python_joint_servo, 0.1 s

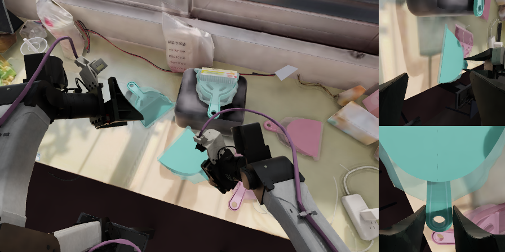R joints 30 87 61 -41 -27 -29, 241 -20 94, 7 56 -82, 91 -38 -18, 35. L joints 27 83 73 -58 51 0, 303 235 211, 56 -58 -59, 2 -70 71, 82. Camera 101 14 702, 41 12 -90, 28 -96 0
right.servo_j([0.518, 1.524, 1.058, -0.714, -0.473, -0.510])
right.gripper.move(0.035)
left.servo_j([0.468, 1.441, 1.275, -1.019, 0.882, 0.004])
left.gripper.move(0.082)

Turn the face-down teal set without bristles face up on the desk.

right.servo_j([0.433, 1.516, 1.166, -0.776, -0.632, -0.433])
right.gripper.move(0.000)
